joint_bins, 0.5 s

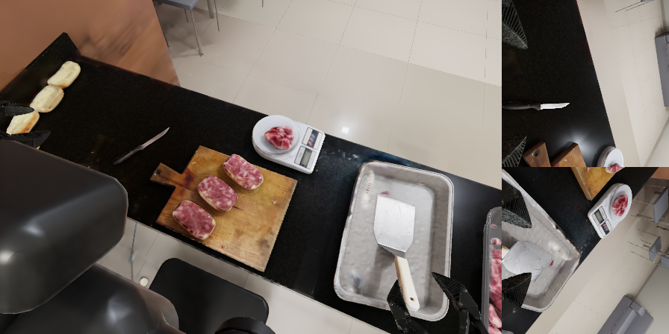R joints 34 -10 -74 -144 -4 24 83, 249 -464 247, 79 24 -56, 51 -76 40, 57. L joints 27 21 65 -152 2 71 -83, 285 415 227, 73 -33 -60, -40 -91 2, 95. Camera 98 -213 775, 42 18 -89, 38 -92 -1

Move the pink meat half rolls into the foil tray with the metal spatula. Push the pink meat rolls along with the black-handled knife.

146 138 134 158 134 35 107 152 134 122 111 130 131 116 149 255
